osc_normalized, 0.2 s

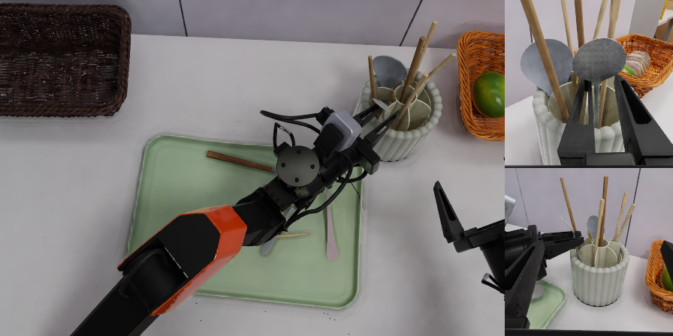R 314 -249 235, 92 38 7, 38 -93 1, 96. L 439 -160 159, 66 -74 11, -75 -66 8, 19. Camera 71 27 925, 33 2 -94, 5 -100 0

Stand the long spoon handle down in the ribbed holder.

[0.000, 0.000, 0.000, 0.000, 0.000, 0.000, -0.99, -0.001, 0.002, 0.014, -0.006, -0.004, 0.000, 0.60]
